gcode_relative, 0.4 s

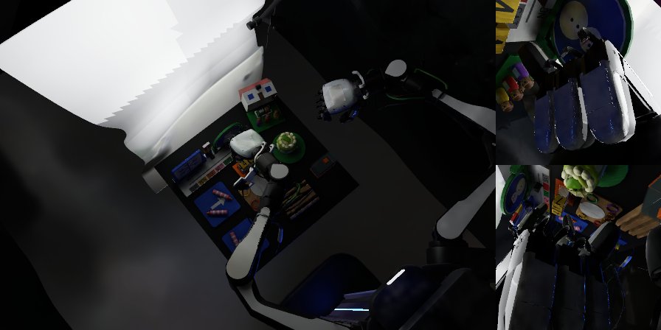R 407 -290 161, -43 44 -79, -71 -70 0, 22, tips 40 96 67, 43 47 72, 23 74 5, 38 72 -9, 49 71 -26. L 514 -39 73, -2 -43 -90, 100 -5 0, 42, tips 33 -106 75, 34 -38 78, 17 -76 7, 31 -76 -4, 42 -79 -24. Camera 215 248 1392, 21 -19 -96, -68 -74 0

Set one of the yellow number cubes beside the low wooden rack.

T1 G91 G1 X0.0 Y0.0 Z0.0 A0.0 B0.0 C0.0 S28.3
T2 G91 G1 X1.6 Y0.4 Z-13.2 A0.0 B0.0 C0.0 S39.9
